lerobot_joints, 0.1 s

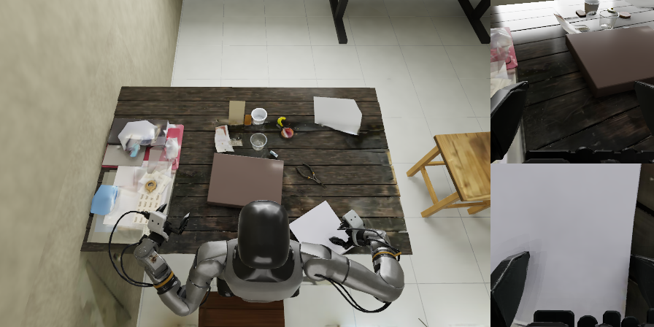R joints 41 -77 -9 -4 48 10 48, 138 -295 20, 31 43 -85, 58 -79 -19, 81. L joints 29 25 70 -36 -33 42 -72, 163 281 152, 89 -36 -28, -36 -93 4, 82. Camera -144 48 1091, 46 1 -89, 3 -100 1
{"right_j1.pos": 41.4, "right_j2.pos": -77.3, "right_j3.pos": -8.8, "right_j4.pos": -3.7, "right_j5.pos": 47.7, "right_j6.pos": 10.0, "right_j7.pos": 48.0, "right_grip.pos": 100, "left_j1.pos": 28.8, "left_j2.pos": 24.6, "left_j3.pos": 69.7, "left_j4.pos": -35.9, "left_j5.pos": -32.9, "left_j6.pos": 41.6, "left_j7.pos": -72.0, "left_grip.pos": 100}

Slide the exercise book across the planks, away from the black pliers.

{"right_j1.pos": 56.7, "right_j2.pos": -69.1, "right_j3.pos": -17.7, "right_j4.pos": -14.4, "right_j5.pos": 51.0, "right_j6.pos": 9.2, "right_j7.pos": 38.6, "right_grip.pos": 100, "left_j1.pos": 28.8, "left_j2.pos": 24.6, "left_j3.pos": 69.7, "left_j4.pos": -35.9, "left_j5.pos": -32.9, "left_j6.pos": 41.6, "left_j7.pos": -72.0, "left_grip.pos": 100}
